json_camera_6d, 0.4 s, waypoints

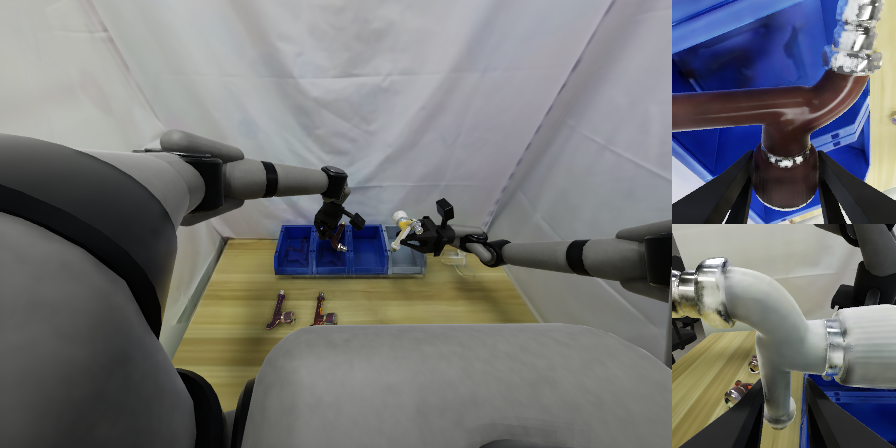R 179 38 541, -99 7 -13, -14 -63 76, 26. L -37 30 662, -23 76 61, -31 54 -79, 39. Base. Camera 617, -1 -69 -72
{"right": {"position": [0.179, 0.038, 0.541], "rotation": [0.029, -0.773, -0.634, -0.138, -0.631, 0.763], "gripper": 0.026}, "left": {"position": [-0.037, 0.030, 0.662], "rotation": [0.924, 0.365, -0.110, -0.306, 0.536, -0.787], "gripper": 0.039}, "base": [0.000, 0.000, 0.000]}

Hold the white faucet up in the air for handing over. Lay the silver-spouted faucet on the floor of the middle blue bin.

{"right": {"position": [0.179, 0.038, 0.541], "rotation": [0.029, -0.773, -0.634, -0.139, -0.632, 0.763], "gripper": 0.000}, "left": {"position": [-0.040, 0.057, 0.691], "rotation": [0.926, 0.363, -0.106, -0.301, 0.538, -0.788], "gripper": 0.000}, "base": [0.000, 0.000, 0.000]}
